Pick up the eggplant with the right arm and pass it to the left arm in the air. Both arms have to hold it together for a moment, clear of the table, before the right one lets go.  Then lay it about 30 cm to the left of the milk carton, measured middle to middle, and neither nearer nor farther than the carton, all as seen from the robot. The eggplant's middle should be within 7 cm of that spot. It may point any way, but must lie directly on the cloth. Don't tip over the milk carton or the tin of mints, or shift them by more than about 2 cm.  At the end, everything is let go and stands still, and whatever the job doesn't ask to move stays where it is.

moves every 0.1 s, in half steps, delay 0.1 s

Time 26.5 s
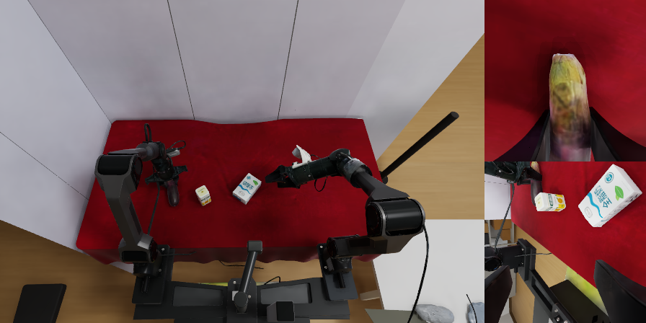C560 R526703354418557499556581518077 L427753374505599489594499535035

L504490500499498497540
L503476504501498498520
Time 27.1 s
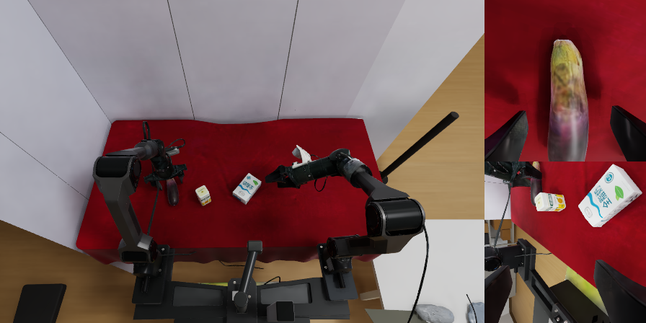C560 R526703354418557499556581518077 L427747374506599488593499536078

L500396504
L500438500
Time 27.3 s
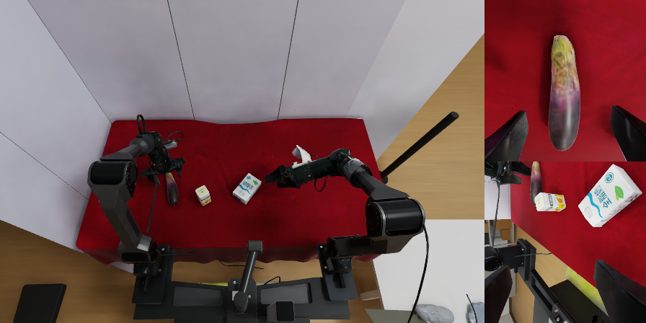C560 R526703354418557499556581518077 L427737375506599489593498536078

L500468500
L502476501
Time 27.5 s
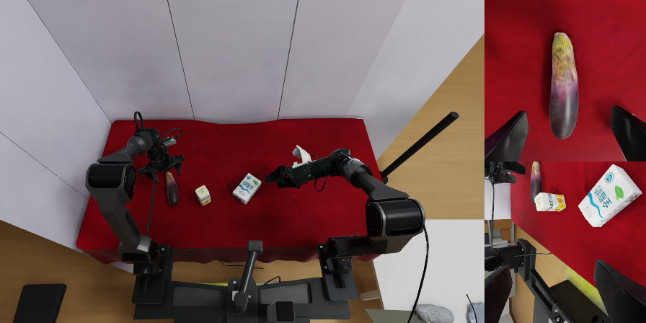C560 R526703354418557499556581518077 L427734374506599488593499536078

L501476503
L501476503
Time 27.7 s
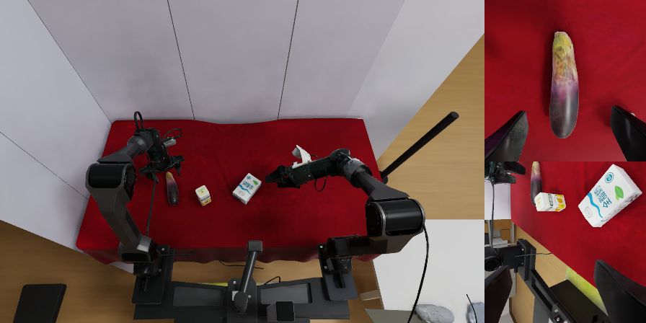C560 R526703354418557499556581518077 L427734374506599488593499536078

L501480503
L501486503
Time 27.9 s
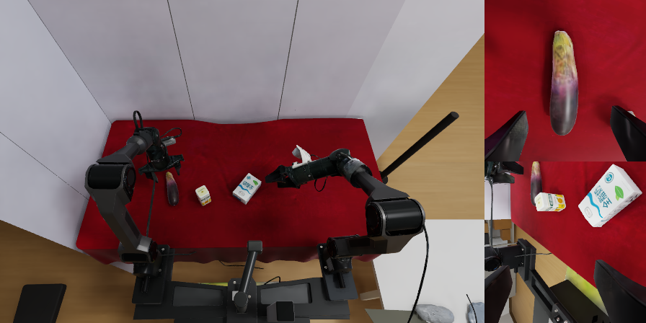C560 R526703354418557499556581518077 L427733374506599488593499536078

L501492503
hold
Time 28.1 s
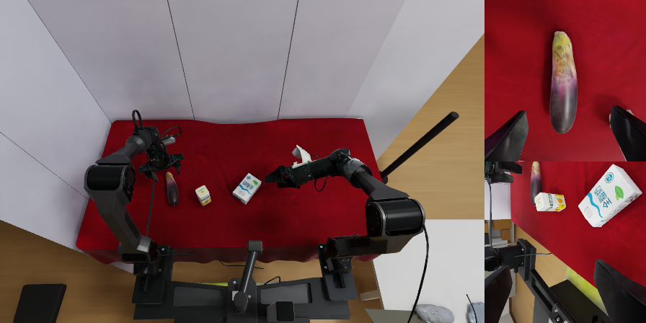C560 R526703354418557499556581518077 L427732375506599489593498536078

hold
hold
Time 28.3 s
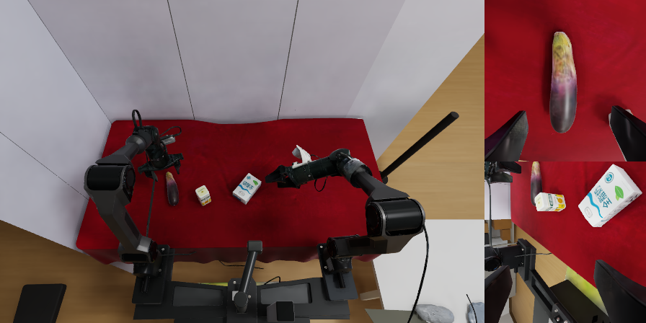C560 R526703354418557499556581518077 L427731375506599489593498536078

hold
hold
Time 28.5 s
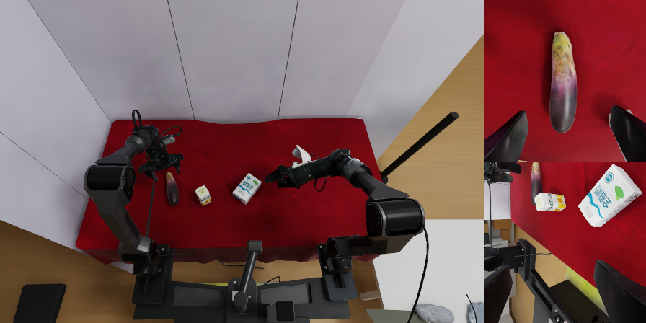C560 R526703354418557499556581518077 L427731375506599489593498536078

hold
hold
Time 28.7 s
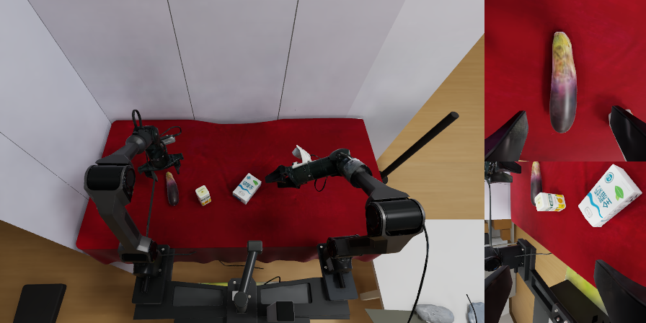C560 R526703354418557499556581518077 L427731375506599489593498536078

hold
hold
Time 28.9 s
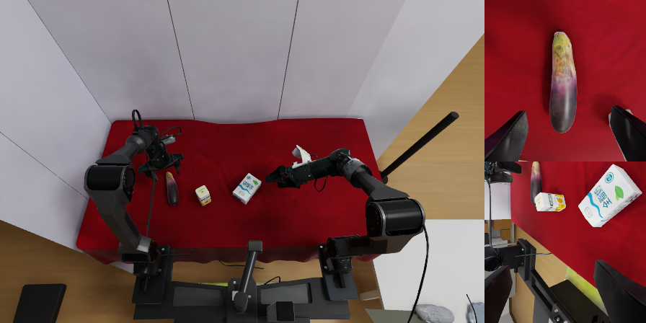C560 R526703354418557499556581518077 L427731375506599489593498536078

hold
hold
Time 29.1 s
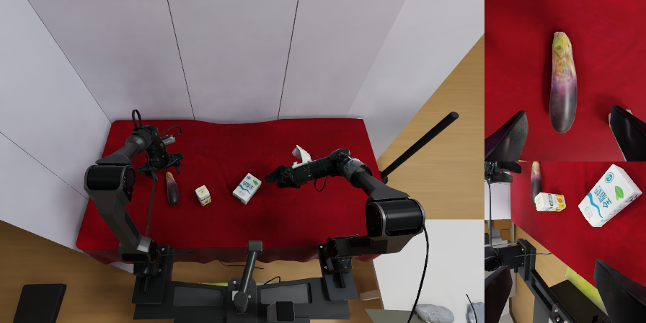C560 R526703354418557499556581518077 L427731375506599489593498536078

hold
hold
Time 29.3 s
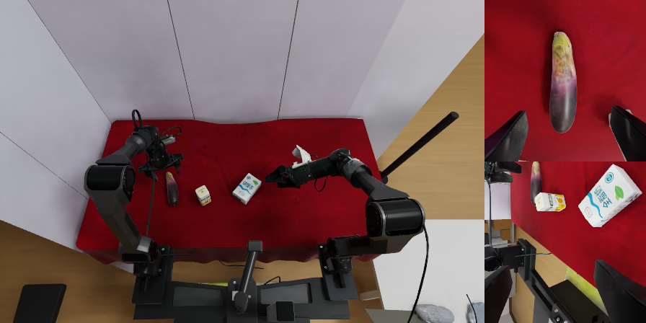C560 R526703354418557499556581518077 L427731375506599489593498536078

done
